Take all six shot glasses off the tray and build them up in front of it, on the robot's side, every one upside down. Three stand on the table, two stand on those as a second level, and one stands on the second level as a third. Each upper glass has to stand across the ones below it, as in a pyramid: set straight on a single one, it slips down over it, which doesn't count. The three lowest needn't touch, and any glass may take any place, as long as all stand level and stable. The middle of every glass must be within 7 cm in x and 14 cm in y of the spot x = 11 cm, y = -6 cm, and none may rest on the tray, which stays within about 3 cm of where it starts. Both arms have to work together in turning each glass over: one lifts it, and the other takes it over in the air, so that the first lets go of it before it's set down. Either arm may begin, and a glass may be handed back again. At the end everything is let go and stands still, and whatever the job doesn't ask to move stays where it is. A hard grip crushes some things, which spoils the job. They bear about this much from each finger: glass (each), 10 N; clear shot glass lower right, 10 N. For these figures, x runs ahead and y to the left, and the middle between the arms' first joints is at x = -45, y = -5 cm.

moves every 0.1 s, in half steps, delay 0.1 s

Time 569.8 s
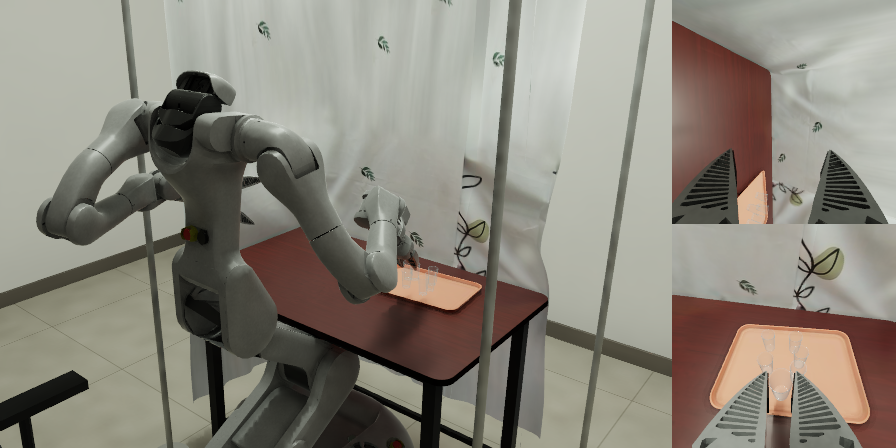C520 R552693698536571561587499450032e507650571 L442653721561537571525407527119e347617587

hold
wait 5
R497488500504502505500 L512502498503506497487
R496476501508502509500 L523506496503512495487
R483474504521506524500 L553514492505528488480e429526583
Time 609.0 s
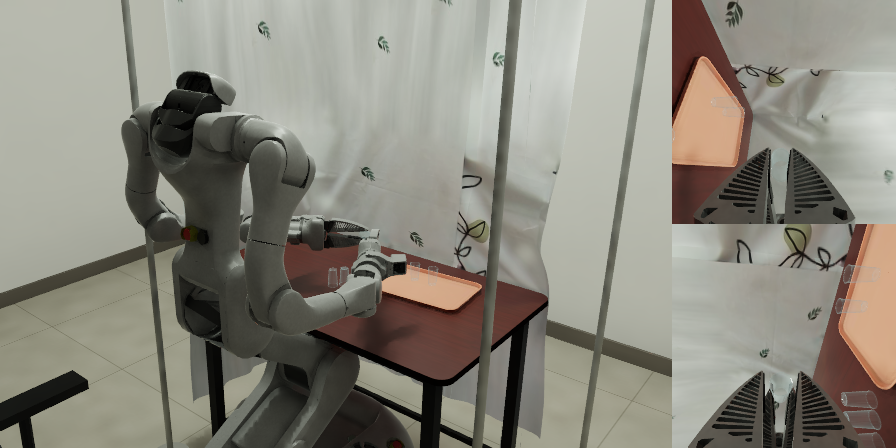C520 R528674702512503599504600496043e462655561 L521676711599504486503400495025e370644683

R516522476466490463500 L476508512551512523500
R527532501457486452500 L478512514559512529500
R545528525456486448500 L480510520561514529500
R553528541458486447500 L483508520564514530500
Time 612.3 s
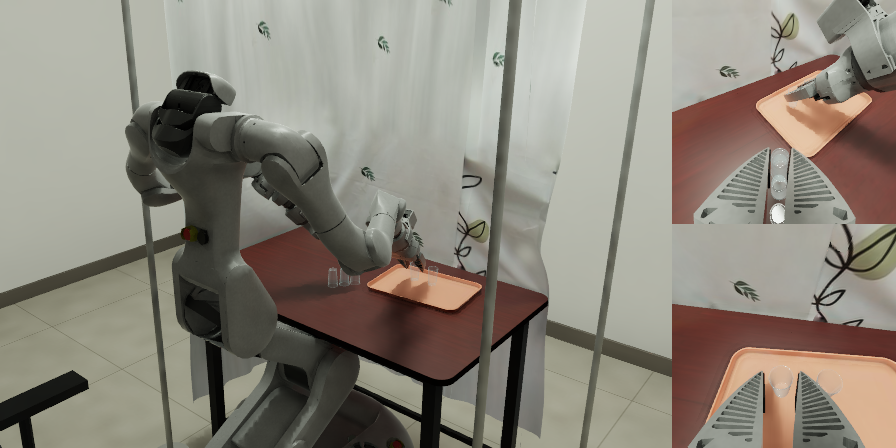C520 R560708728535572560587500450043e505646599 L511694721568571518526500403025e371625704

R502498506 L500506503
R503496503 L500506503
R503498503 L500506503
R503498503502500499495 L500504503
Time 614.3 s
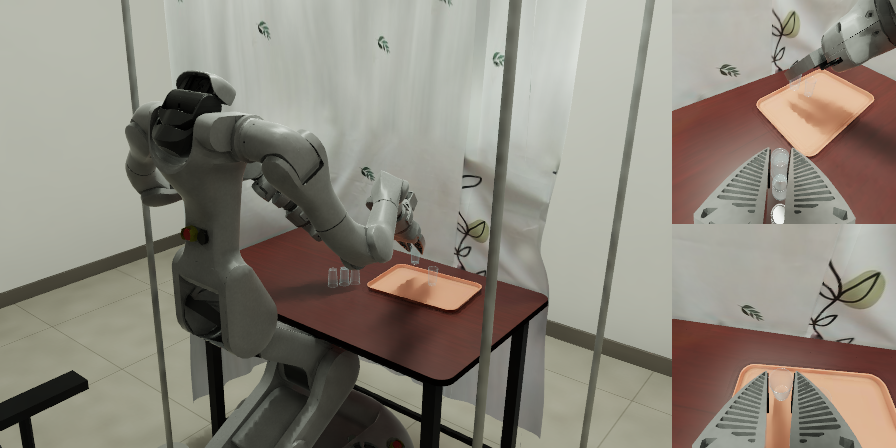C520 R560694729535571561587499450032e506644603 L511696722568571518526500403025e371625704

hold
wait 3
R497486497503500503500 L500500500500500500512
R495472497505502506500 L500500500500500500512
R483464489518506521500 L496488498500500500508
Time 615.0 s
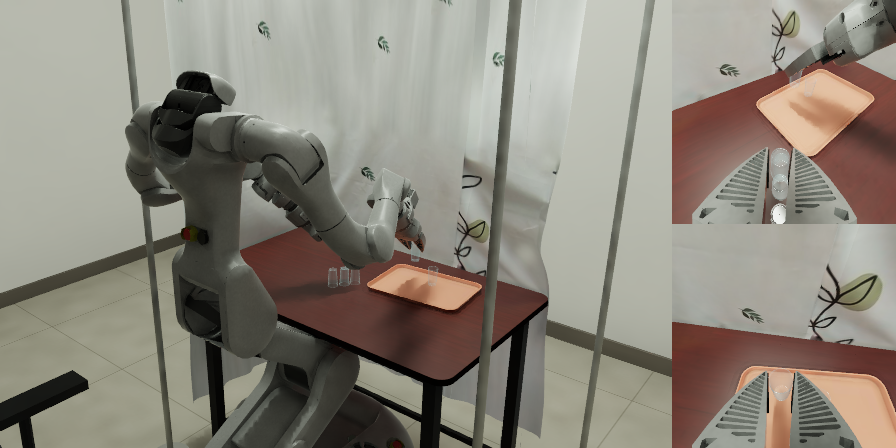C520 R561690729535570562586502449032e506645601 L511696722568571518526500403034e371625704

R466464481531508537500 L493476498
R450468469541512549500e467542418 L488456495493498495500
R438470461546514555500e447546406 L484442493485496492500
R436478449546514555500 L485454489463492484500
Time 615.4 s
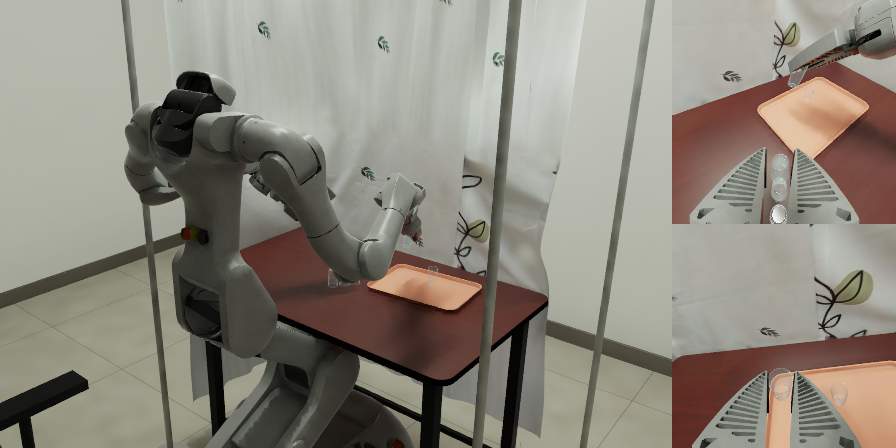C520 R553678725519558579575544450032e499650591 L509687721570569516528494404035e367624703

R424482447548514557500 L490472485445490475500
R418486446547514559500 L495480488439486471512
R420490445547514559500 L497482487437486472512
R429494450546514558500 L500480484436486470507
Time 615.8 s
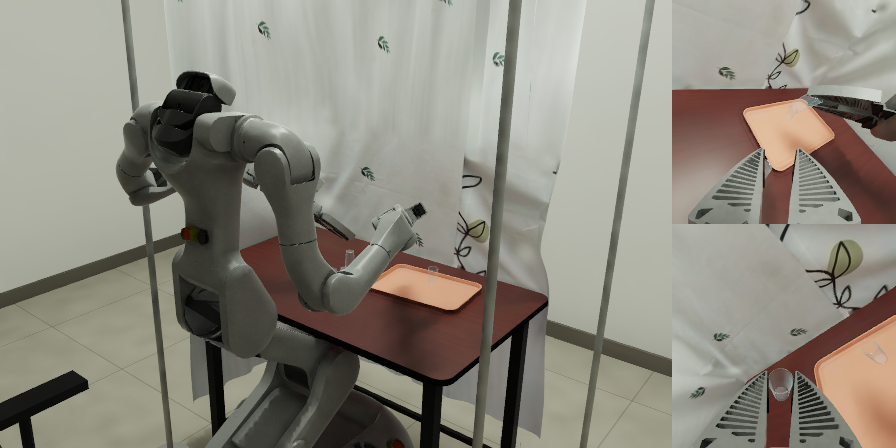C520 R539671716508532594545584468032e481656575 L509680718583556495529451418045e360625699

R436496452547516559500 L503476485436484470500
R455500462539514553500 L507478484436484470500
R469508469533512545500 L510476484436486470500
R483506480522510529500 L514478488437486469500
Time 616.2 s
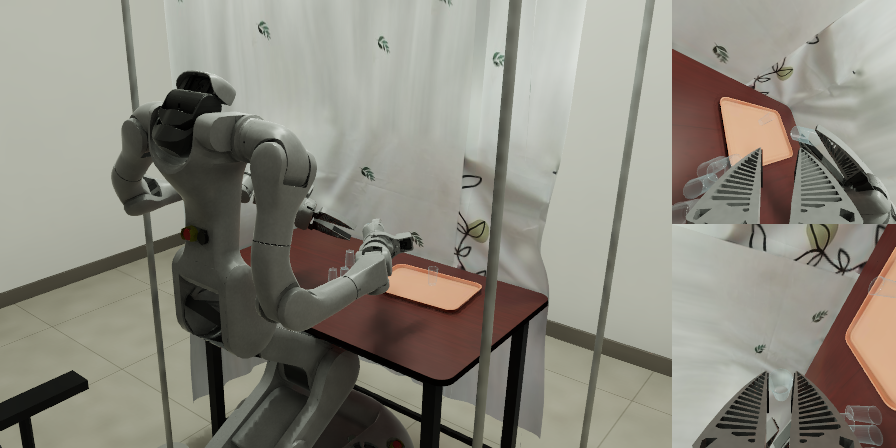C520 R529667709509505599509599494032e463656568 L511674714594532484521414452046e358631693

R490508485513506518500e465494506 L515478490436484468500
R495504494508502509500 L522484492437484469500
R495506497 L529488491440486472500
R496504498 L542492491466492484500
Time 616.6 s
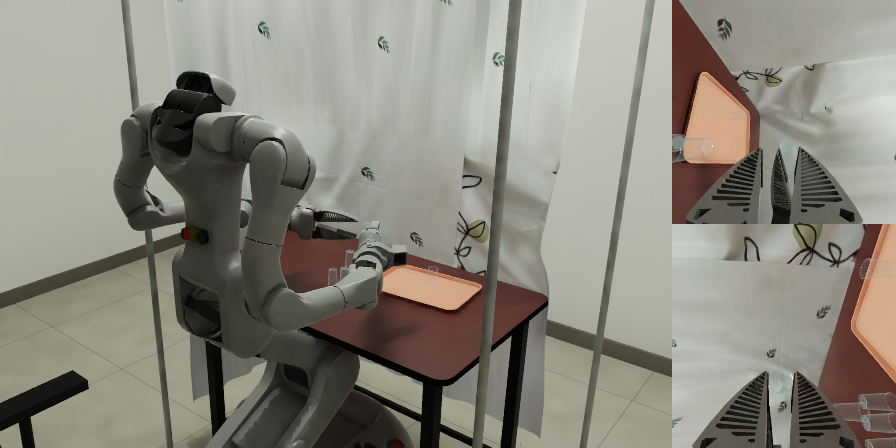C520 R528668707512499599501600500032e458655568 L514670712599507486505401490046e362638687

R499504498 L550494492489498493500
R499504498 L543488501
R497502497 L527490504
L514492504502500499491
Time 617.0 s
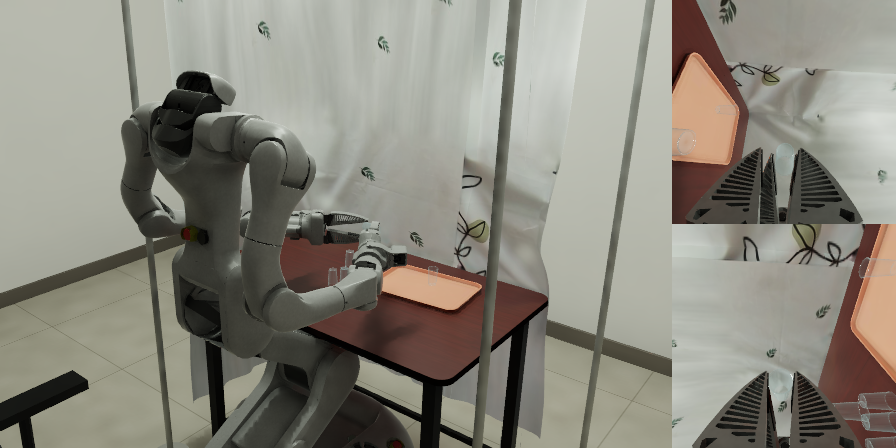C520 R528668707512499599500600501032e458655568 L522670710599500487500400501046e368642685

L507494502500500500491
L504494502500500500494
L503492503
L503492503
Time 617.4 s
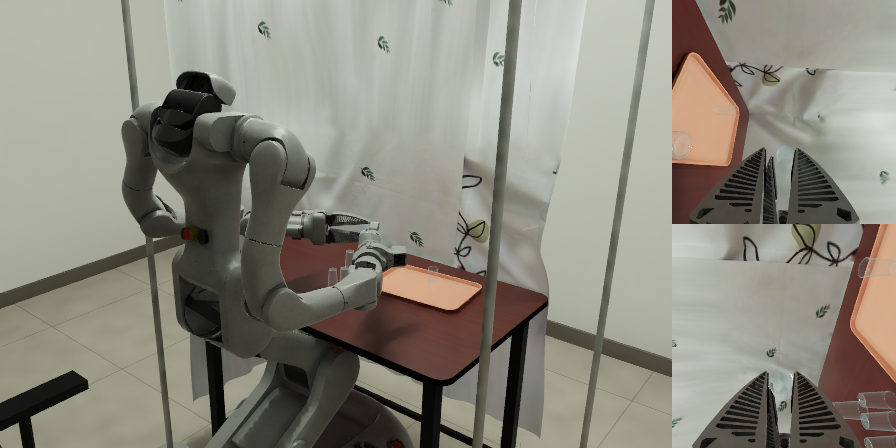C520 R528668707512499599500600501032e458655568 L523670710599501487501400500037e369642685

L503492503
L501492502
L501496502
L501498502500500500493
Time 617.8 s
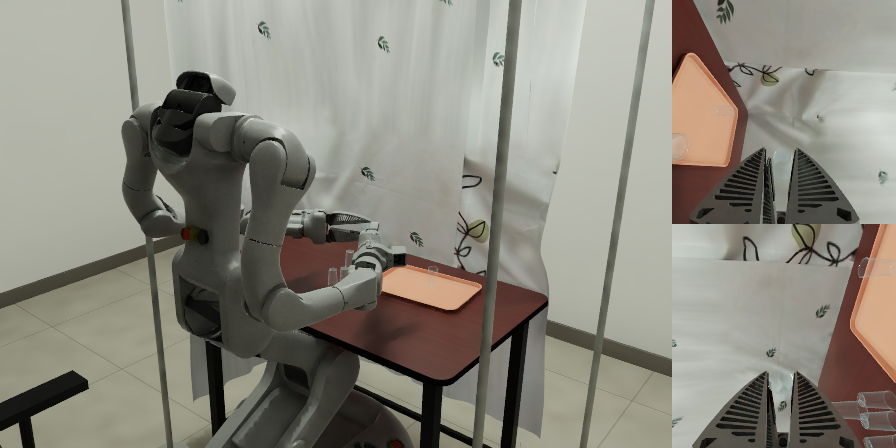C520 R528668707512499599500600500032e458655568 L523669711599500487500400500037e369642686

L500498500500500500493
hold
hold
hold
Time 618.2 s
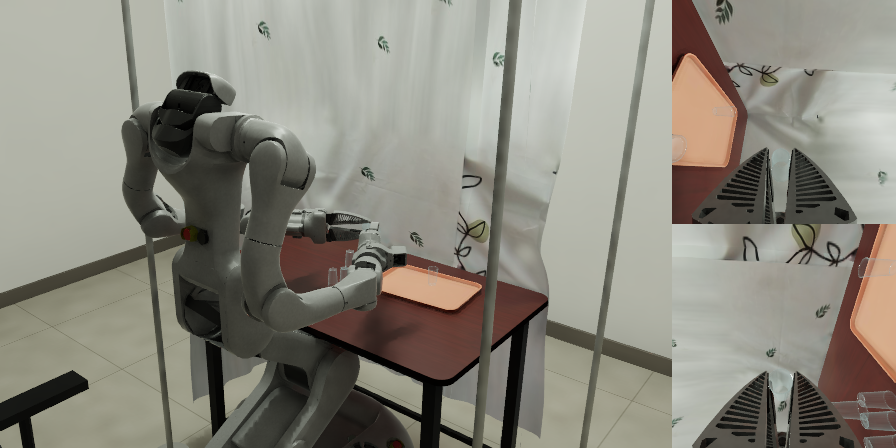C520 R528668707512500599500600500032e458655568 L523669711599500487500400500030e370642686

hold
L500500500500500500494
L500502500500500500494
hold
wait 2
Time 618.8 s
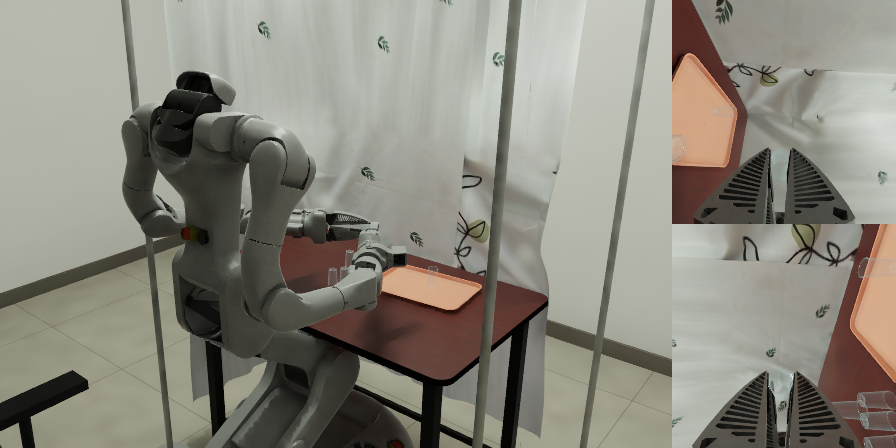C520 R528668707512499599500600500032e458655568 L523669711599500487500400500025e369642686

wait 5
R500502500498500501512
R500502500498500501512
R498500488500500500507 L487500500503500500500
R497498474 L476500502504502502500
R503506453491498489500 L465506506523506512500
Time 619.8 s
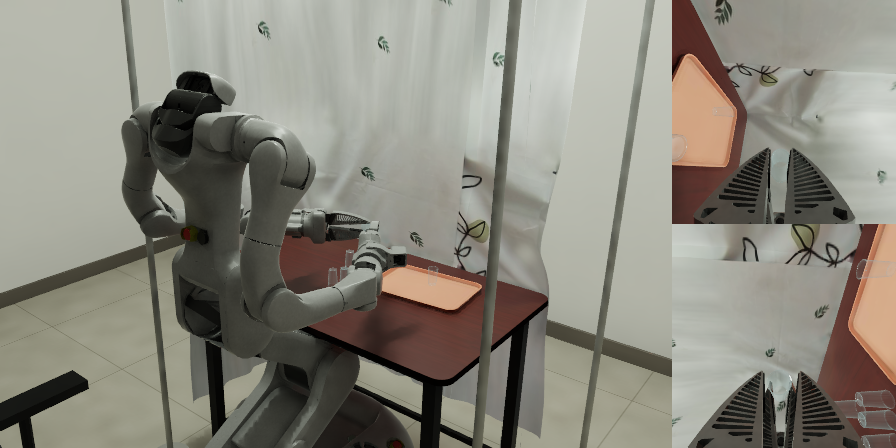C520 R528668704512500599501600500043e459655565 L521669711599501487500400499025e367641686

R509514443479494478500 L465508506541508521500
R527530464466490463500 L462510508554512527500
R541540489456486451500 L462514511563514531500
R563540512455486446500 L462514514565514531500
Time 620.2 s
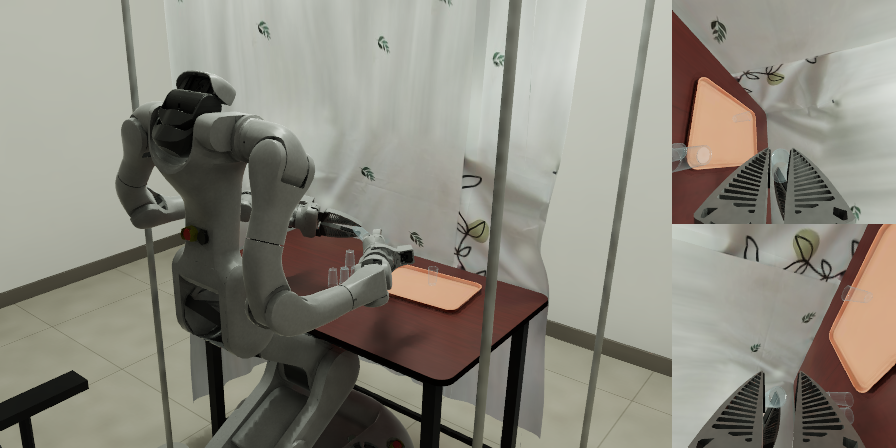C520 R532675697508520598524595479043e466655560 L514673713596524484517408464025e361634691

R576538525456486445500 L465510514565514531500
R581538537458486447500 L466514513564514532500
R586540543456486448500 L468514514565514531500
R590540547456486448500 L471518512564516530500
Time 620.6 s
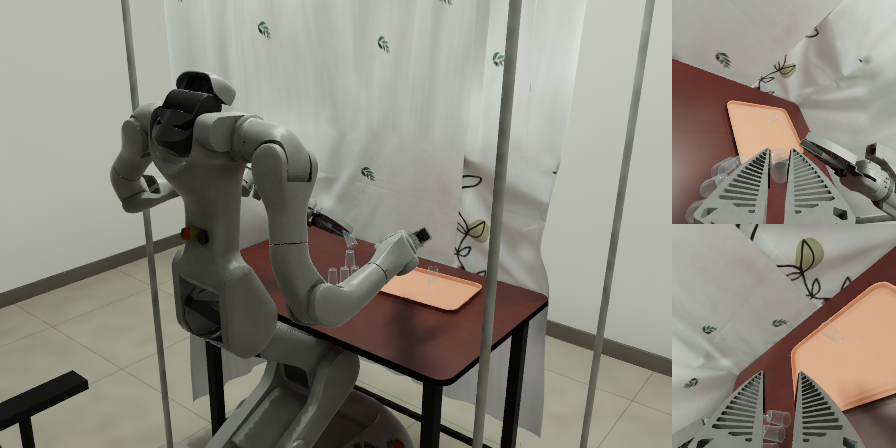C520 R547686702511547588558568456043e486655566 L507677716586551493529440425025e357625697

R589536550458486447500 L474518509563516531500
R588530549458486447500 L479518512564516532500
R584524547458488447500 L483516511564516530500
R571512537464490454500 L492528512548510520500e526500515
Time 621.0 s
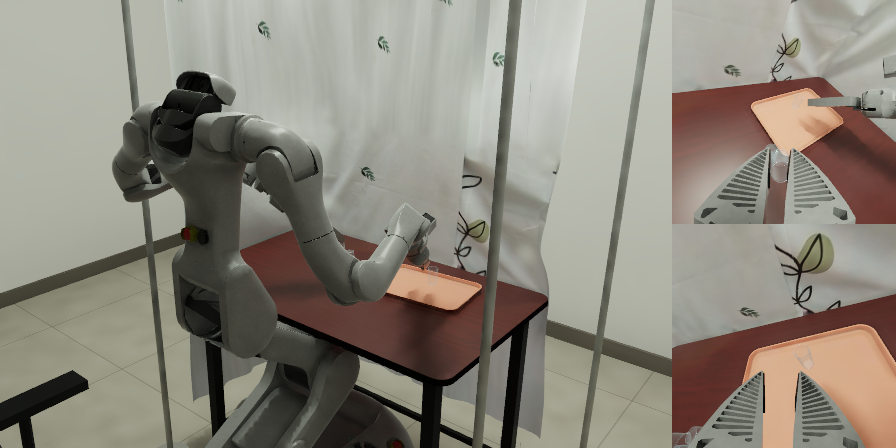C520 R562698710524566571581526448043e503651579 L502683718571569512529486405025e359621701

R554502530469490460500 L498544507529506512500
R538498520480494473500 L500544503512504505500
R524492516489496483500 L501530502
R512494508495498491500 L500514503
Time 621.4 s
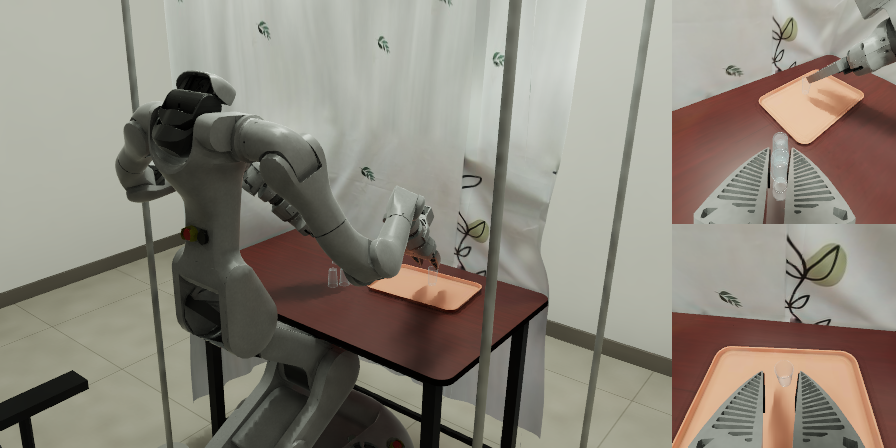C520 R569699714534571561586502450043e509647589 L502691719568571519526501403025e362621703

R504496505 L499506498
R503496503
R503498503
R503496503
R503496503
R503496503
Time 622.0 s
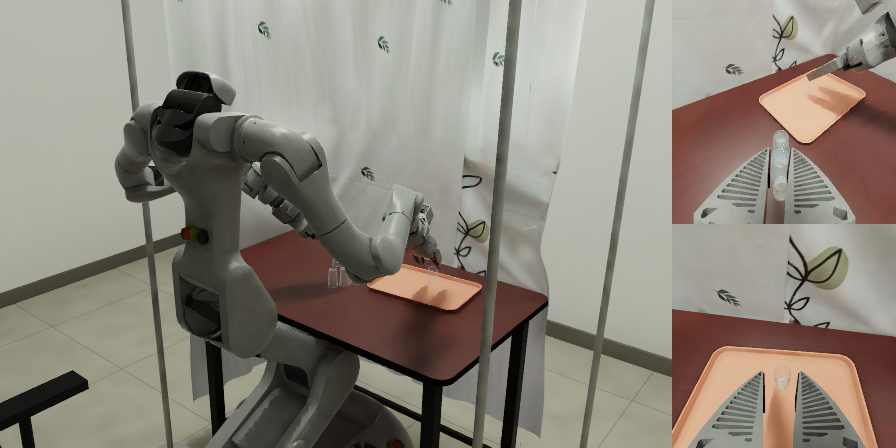C520 R569699715535571561587500450043e510646590 L501692719568571518526500403025e362621703

hold
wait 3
R503506503
R504512507 L500502500
R506522516 L501502502
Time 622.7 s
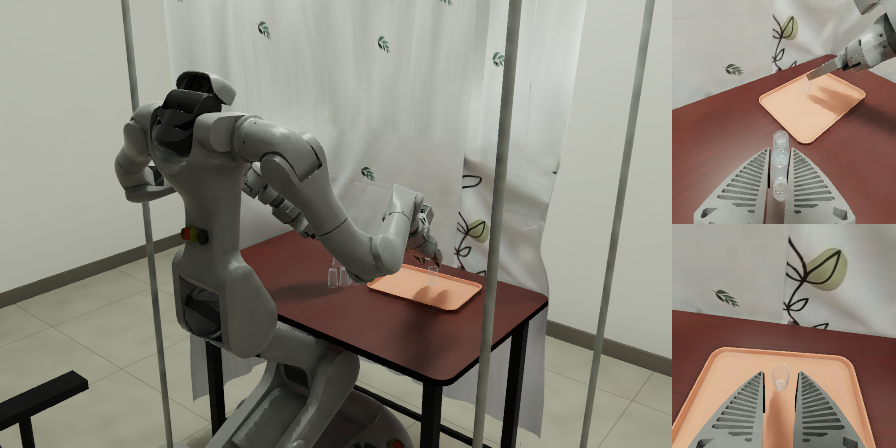C520 R570700715536571561587499450043e510646590 L502692719568571518526500403025e362621702

R510528521 L501504502
R510528521 L503504500
R510526521 L504504502
R504520517 L506506500
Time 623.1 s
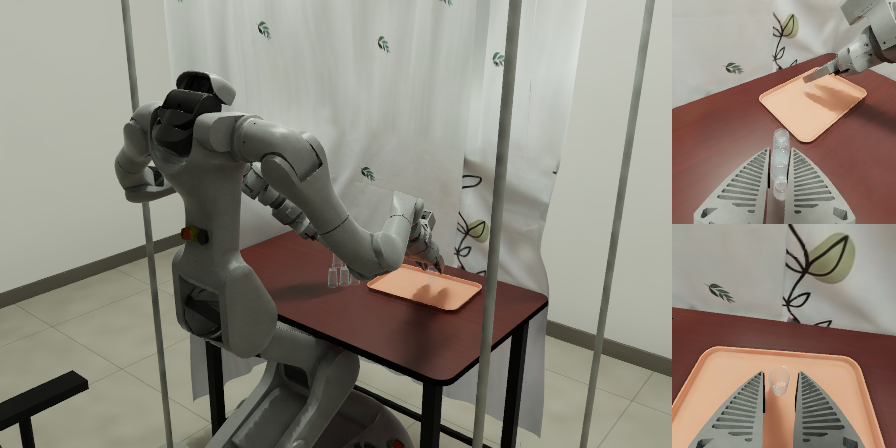C520 R573706719536571560587499450043e510645592 L501693719568571519526501403025e362622702

R502512512 L506504500
R498504507 L506502500
R498500504 L504502502
R495500504 L504502502
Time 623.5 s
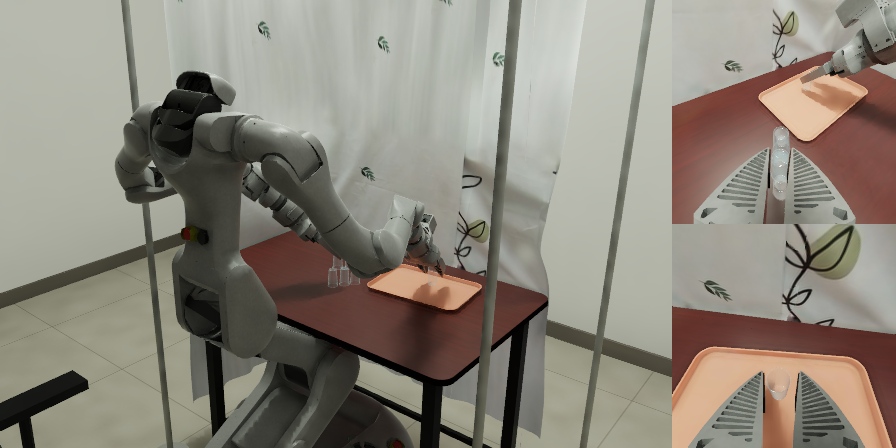C520 R573708720536571561586499450043e510645594 L502695719568571519526500403025e362622702

R495500504 L503502500
R497500503500500500495 L503502500
R497500503500500500495 L503502500
R498500501500500500491
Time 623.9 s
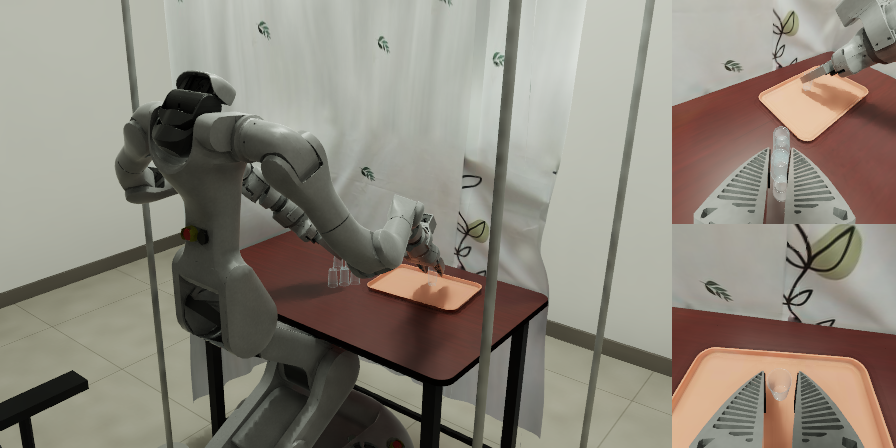C520 R573708720536571561587499450037e510645594 L502695720568571519526501403025e362622702

R500500500500500500494
hold
hold
R500486500
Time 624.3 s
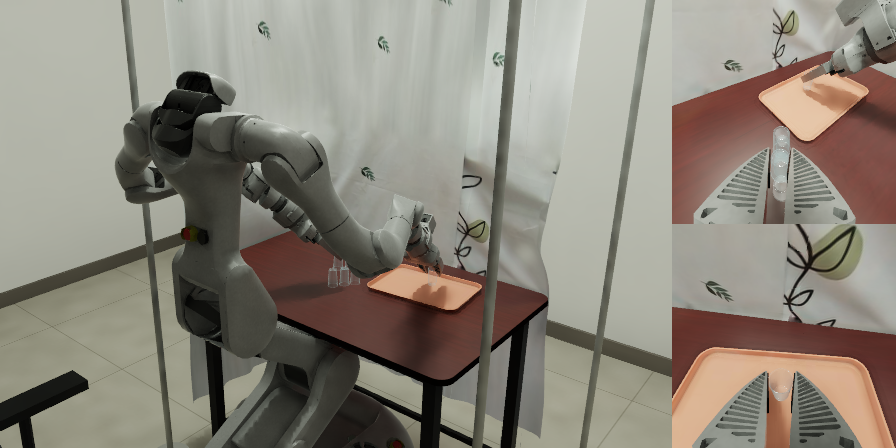C520 R573708720536571561587499450032e510645594 L502695720568571519526500403025e362622702

R500474500
R500448500
R500426500
R498436501
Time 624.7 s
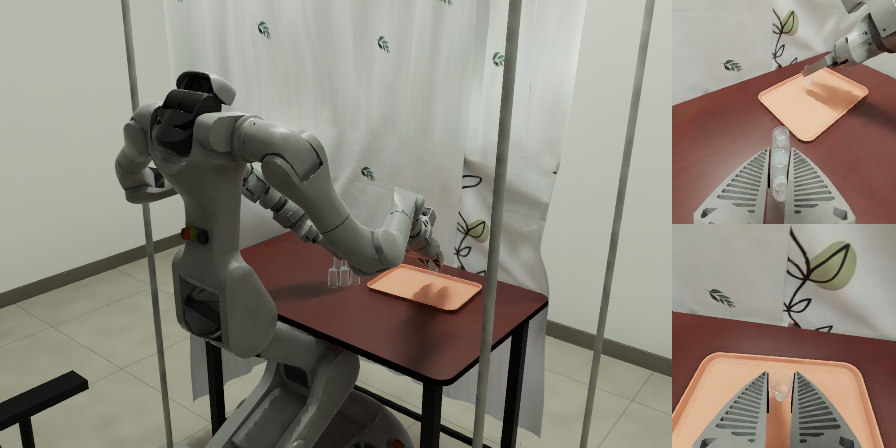C520 R573701720536571560586499450032e511644595 L502695719568571519526500403025e362622702

R498458501
R499482498
R500492500
hold
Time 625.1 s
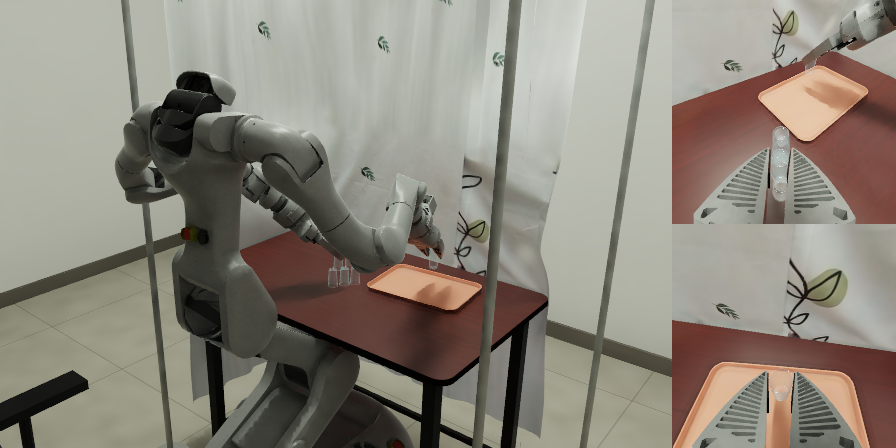C520 R573694720536571561587499450032e512643596 L502695719568571519526500403025e362622702

hold
hold
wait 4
R497486500503500503500 L500502500500500500512
R496470498504502505500 L500502500500500500512
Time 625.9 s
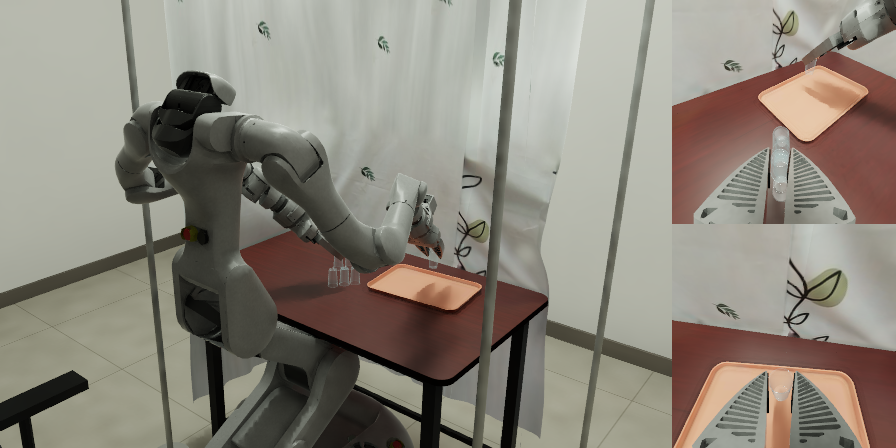C520 R573692720535571561587500450032e512644596 L502695720568571519526500403029e362622702

R479458494518506521500 L496488498500498500508
R458456491531508537500 L493474498
R434466480540510547500e462538433 L487456490489498496500
R413470477546512555500e440546422 L483446489479498491500
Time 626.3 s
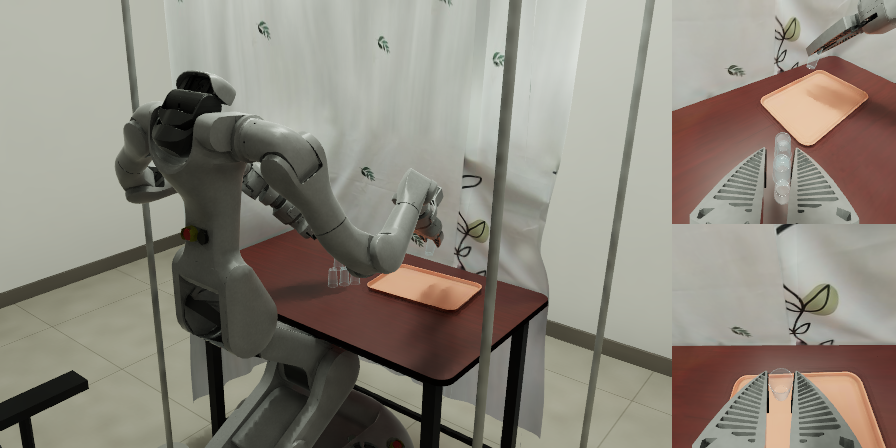C520 R566680720523563574580531449032e507647591 L502689720570569518528497404035e360621702

R411478465548516557500 L487460488460494484500
R398484466546514558500 L497476484443488475500
R392488465546514558500 L504484492437484472512
R395488465547514559500 L508486488437486472512
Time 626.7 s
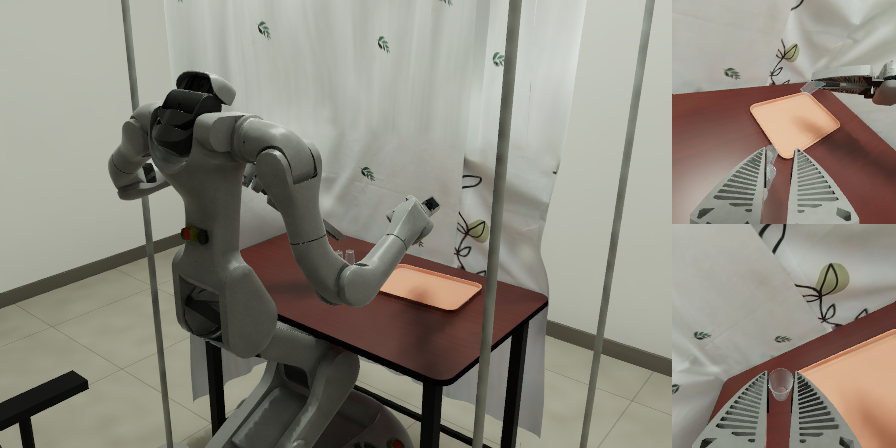C520 R549672714511540591554574461032e489654578 L502680717580559500530460413040e354620699

R402494467547516559500 L514482488437486472507
R413498468547516559500 L518480490437486472500
R436502473541514552500 L522480489437486472500
R457508476535514544500 L524480491436484470500e520554465
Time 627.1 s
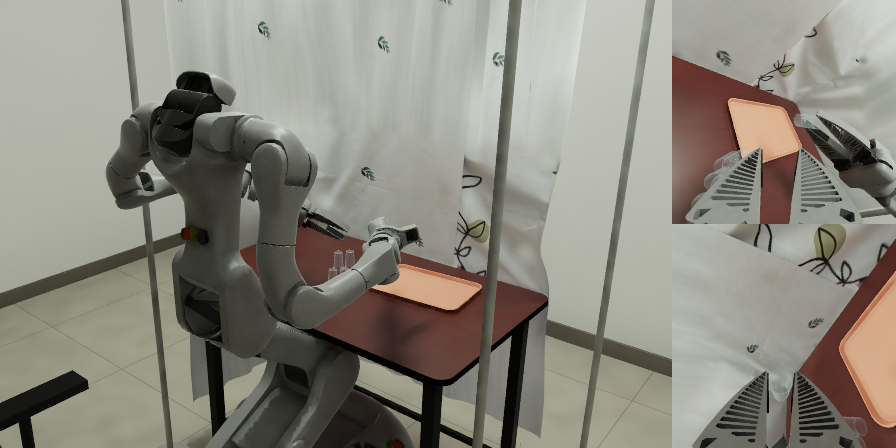C520 R531668709509511599517598488032e466656569 L507674714591538485523421443046e354626694

R474508485523510530500 L528482492437484469500e526558462
R481508490514506520500 L528486487435486469500
R487504498506502510500 L532490486439488471500
R492506499 L538492486441488474500
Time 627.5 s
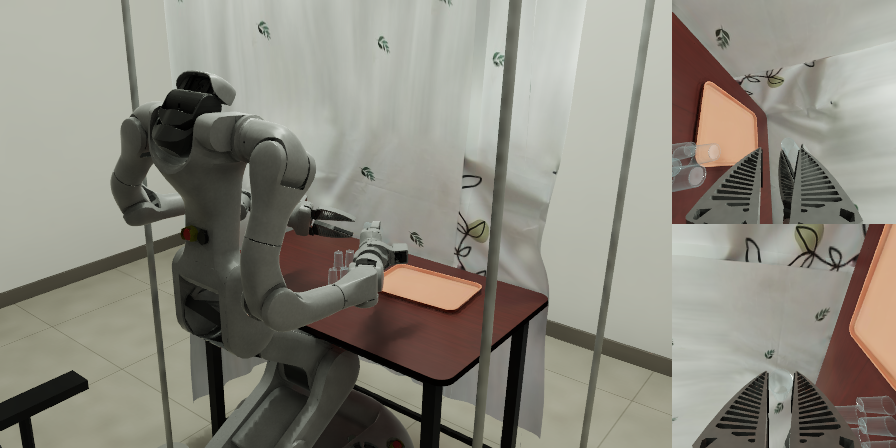C520 R529668707513501599502600499032e458655568 L512670713598513485510403480046e359635688

R494504500 L548492488465494483500
R494504500 L552496490489500493500
R494506500 L539492496
R496504501 L526496499
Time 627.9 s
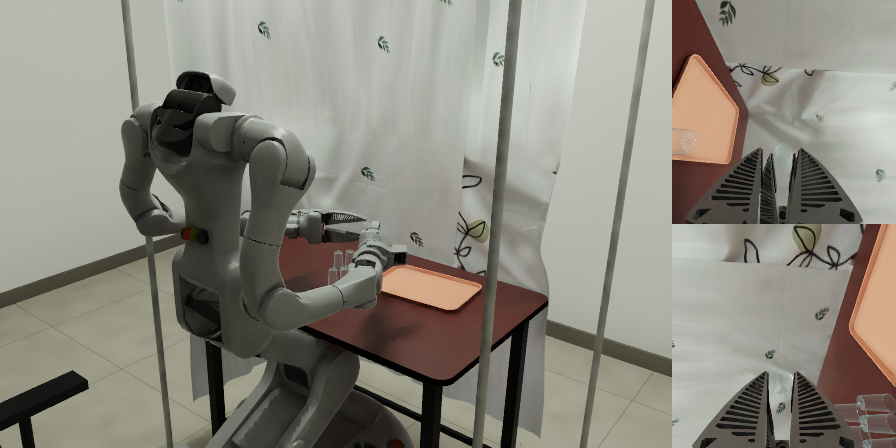C520 R528668707513501599501600499032e457655568 L522669711599500487500400500046e368641686

L513500500500498500490
L506500500500498500491
L500502500500500500495
L497504500
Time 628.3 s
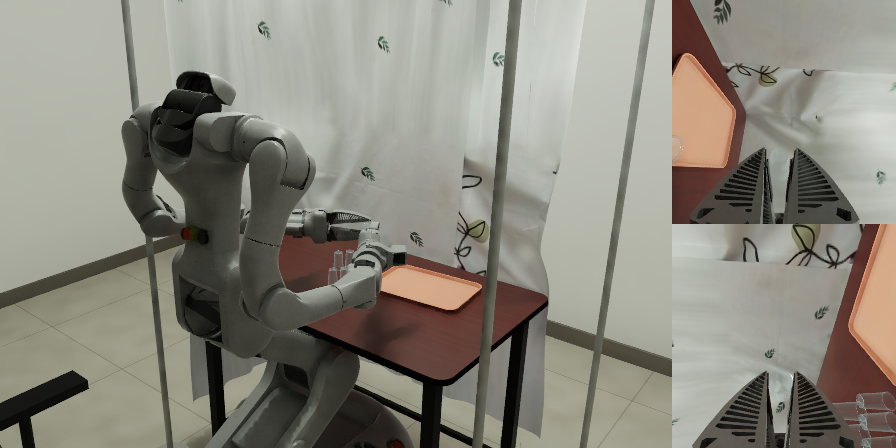C520 R528668707513501599501600499032e457655568 L524669711599499488500400500036e369642686

hold
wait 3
L500502497501500502494
L500500497501500502494
L500500500
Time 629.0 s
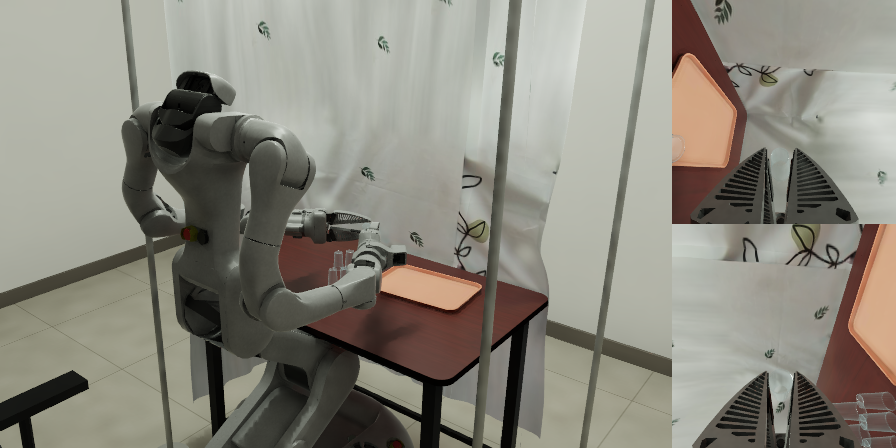C520 R528668707513501599501600499032e457655568 L524669711599500487500400500032e369642686

hold
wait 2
L500500503500500500493
L500500503500500500493
hold
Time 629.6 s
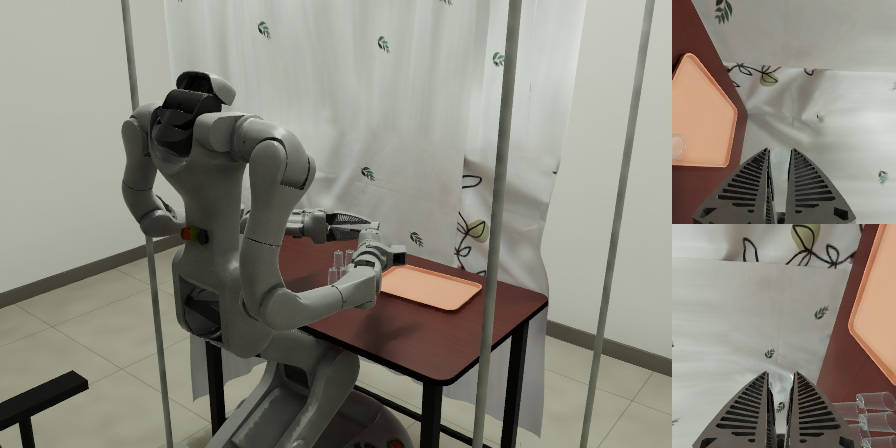C520 R528668707513501599501600499032e457655568 L523669711599500487500400500025e369642686

hold
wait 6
R500500500500500500512
R500500500500500500512
R500500500500500500507
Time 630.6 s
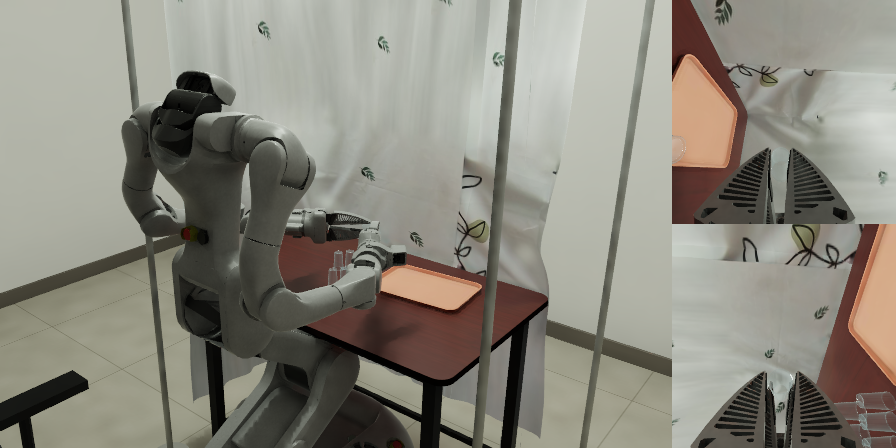C520 R528668707513501599501600499042e457655568 L523669711599500487500400500025e369642686

hold
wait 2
R499500493 L487502500501500502500
R498500488 L476502502505502503500
R498500476 L471504503526506512500
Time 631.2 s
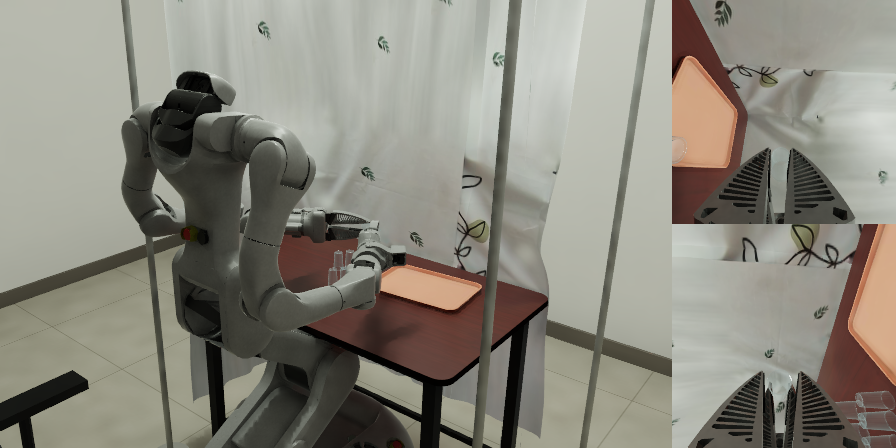C520 R527669706513501599501600499043e456654567 L521669712599501487501400498025e367640687

R498498463 L473506505545510522500
R495498447 L472506510560512531500
R491496437 L470506514567514533500
R490496435 L470500517571516532500
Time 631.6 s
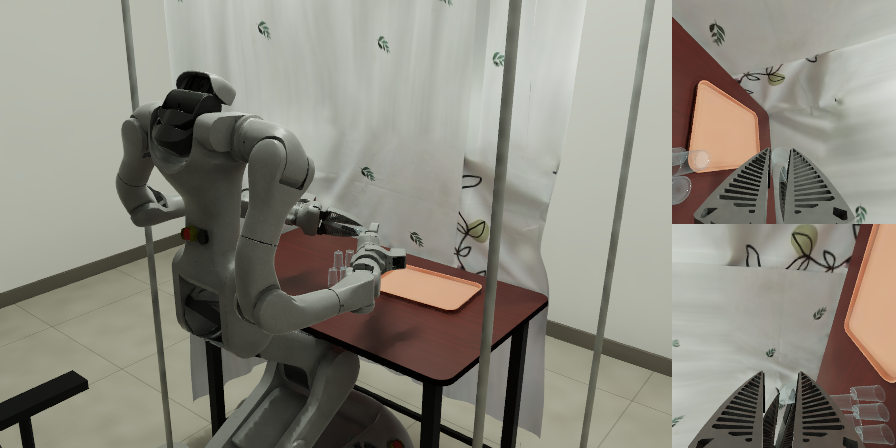C520 R527668699513501599501600499043e455654562 L516671713596523484516407466025e362634691

R487494438 L470502517572516533500
R489494449 L471502519572514533500
R491494458 L474504516572516533500
R494496471 L479506515571516534500
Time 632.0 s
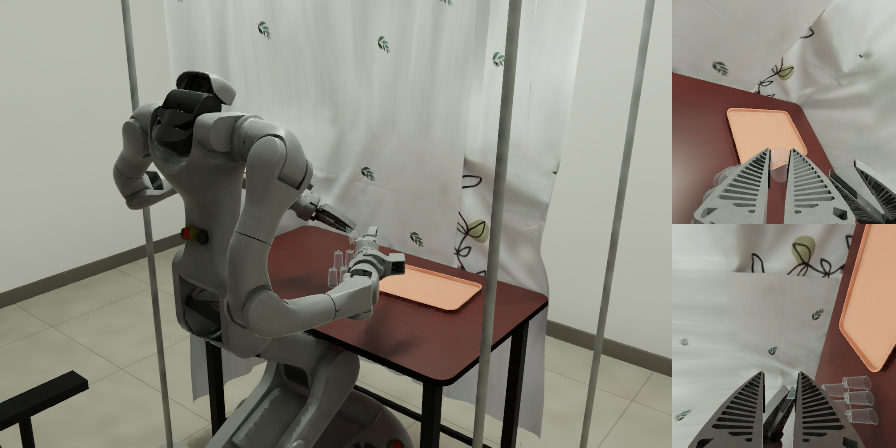C520 R525666688513501599500600499043e452652554 L510673717585551493529442424025e359624699

R497498481 L483504517571516532500
R499498490 L490500513562514527500
R499498496 L495500512552512521500
R500496497 L501506510530506511500
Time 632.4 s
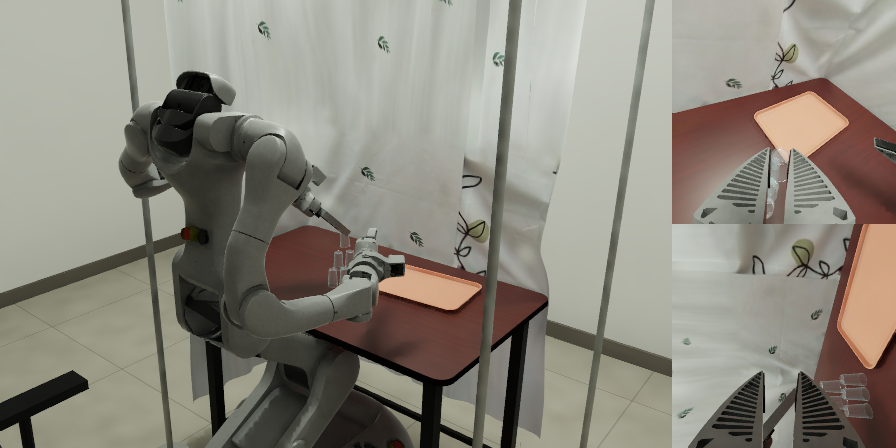C520 R525666685513501599500600499043e451651552 L506677720571569516527494404025e363619705

R500496497 L504514502514502504500
L503512500
Le500490506
Le498488507
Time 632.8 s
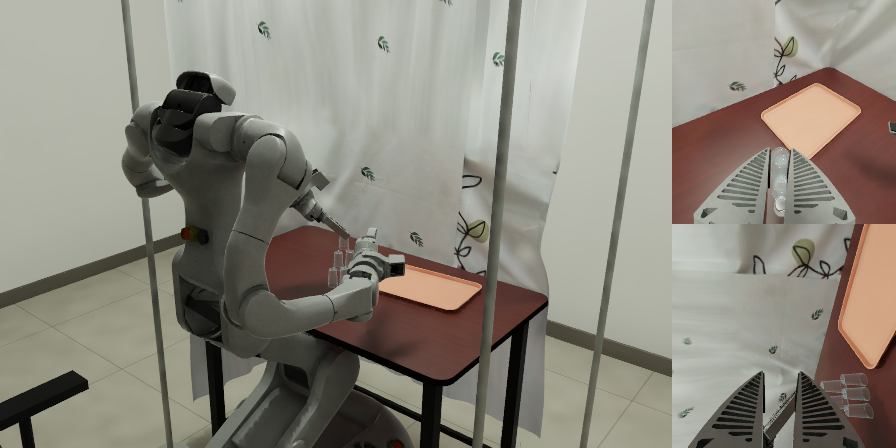C520 R525666685513501599501600499043e451651552 L506680720569570519526500403025e366619706

L503494503
L503496500
L503498497
hold
hold
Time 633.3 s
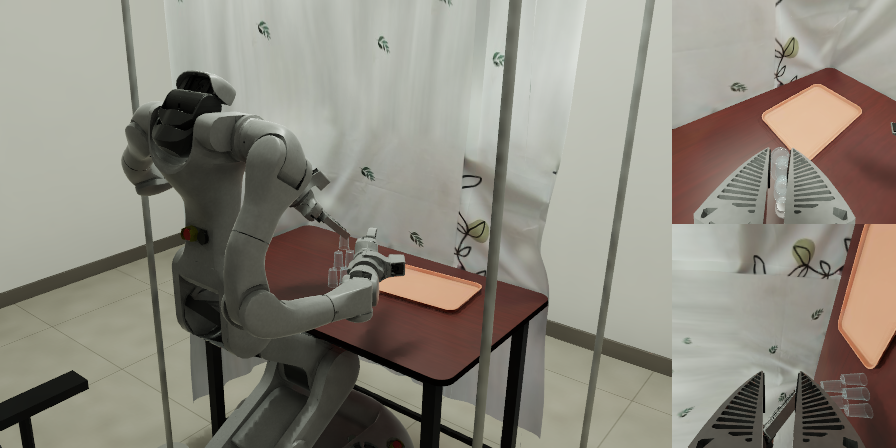C520 R525666685513501599501600499043e451651552 L506679721569569520527501404025e366618707

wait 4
L500502500
L500504500
L498506501
L498510501e495488504
L497514503e495490504
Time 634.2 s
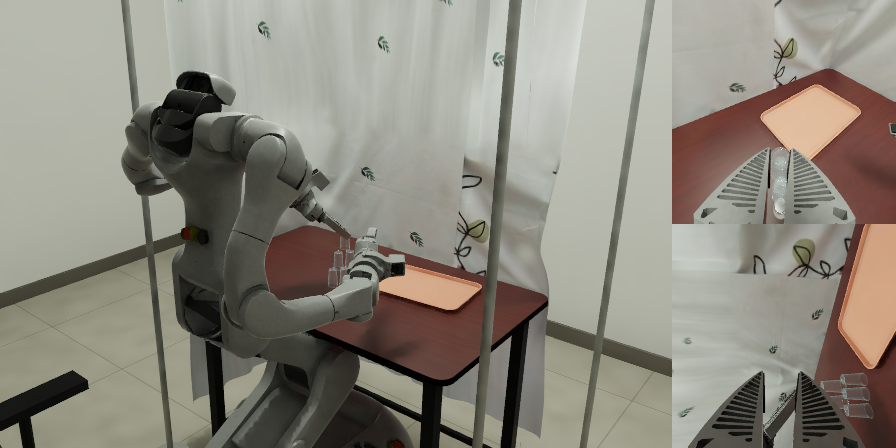C520 R525666685513501599501600499043e451651552 L506680720569569519526500403025e366617707

L499506508
L500506506
L500508503
L498508504
